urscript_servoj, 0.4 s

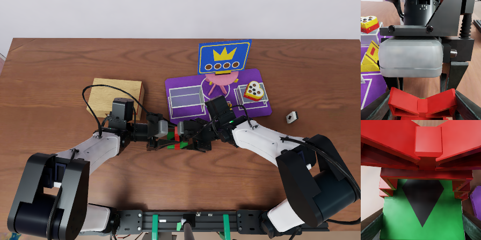R joints 28 104 50 -12 -42 -55, 266 14 62, -4 73 -68, 100 4 -1, 58. L joints -10 95 37 3 71 53, 265 46 129, 3 -96 -27, -100 -3 2, 50. Camera 67 36 793, 35 -1 -94, 0 -100 1
servoj([0.4932, 1.8178, 0.8735, -0.2046, -0.7314, -0.9631]) # right
rq_move(100) # right
servoj([-0.1808, 1.6520, 0.6381, 0.0438, 1.2366, 0.9264]) # left
rq_move(121) # left

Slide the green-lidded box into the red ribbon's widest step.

servoj([0.4999, 1.8144, 0.8828, -0.2217, -0.7049, -0.9633]) # right
rq_move(46) # right
servoj([-0.1825, 1.6511, 0.6397, 0.0398, 1.2397, 0.9325]) # left
rq_move(233) # left
